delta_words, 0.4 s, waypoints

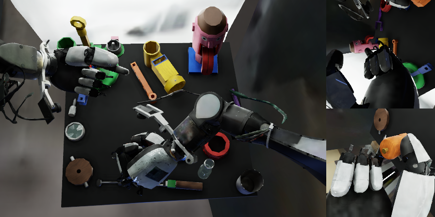R -77 758 195, -26 94 22, 54 -4 84, 36, tips 42 97 62, 44 35 68, 24 70 -1, 38 69 -17, 50 68 -32. L -95 621 345, 96 -23 16, 20 96 20, 56, tips 21 -108 78, 21 -24 80, 20 -72 15, 37 -71 4, 53 -69 -8. Camera 854, 0 93 37, 100 0 0

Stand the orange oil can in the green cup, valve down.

R right 47 up 47 away 25 tipaway 11 cw 2 tipleft 8 close 36 L right 49 down 28 near 19 tipnear 7 cw 2 tipright 1 close 3t500500500i500500500
